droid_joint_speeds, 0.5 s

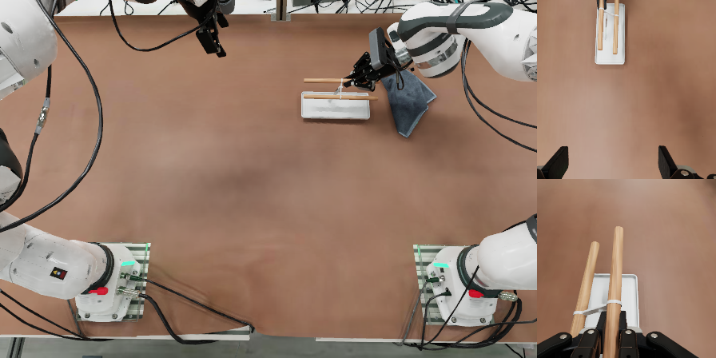R joints -1 25 20 -115 58 139 -118, 576 -213 144, 2 71 -71, 100 -2 1, 16. L joints -18 8 -12 -96 -12 112 64, 526 150 383, 0 -29 -96, -100 3 -1, 88. Camera -54 27 1029, 32 2 -95, 1 -100 -1

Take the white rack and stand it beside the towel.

[0.00, 0.02, 0.00, 0.00, 0.01, 0.01, -0.01, 1.00, 0.00, 0.00, 0.00, 0.00, 0.00, -0.01, 0.00, 0.00]
